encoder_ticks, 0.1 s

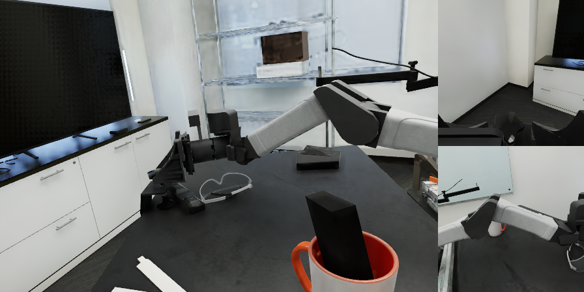R joints -28 167 137 29 -42 0, 687 -236 82, 97 24 -2, 24 -97 -2, 74. Camera 416 405 338, 16 -95 -28, -98 -13 -12
1729,3950,3604,2378,1568,2050,74

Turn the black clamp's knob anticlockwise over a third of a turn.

1779,3944,3597,2381,1771,2049,74
